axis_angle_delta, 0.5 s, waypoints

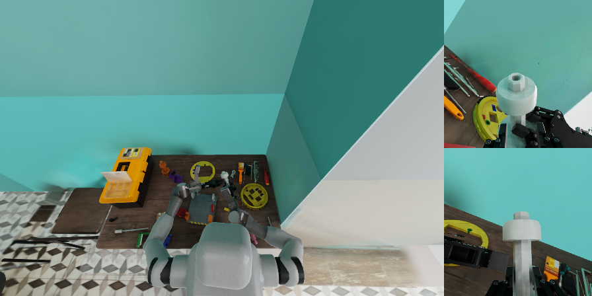R 492 -29 173, 97 17 -18, 21 -93 30, 24. L 494 12 182, 22 -98 -1, -72 -17 67, 36. Camera -48 -1 1192, 64 1 -77, 0 -100 -1

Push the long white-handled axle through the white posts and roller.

right position: 0.0 0.0 0.0; gripper: 0.0
left position: -0.9 7.1 -1.0; rotation: 0.85 -0.24 0.46 5.6; gripper: 3.7
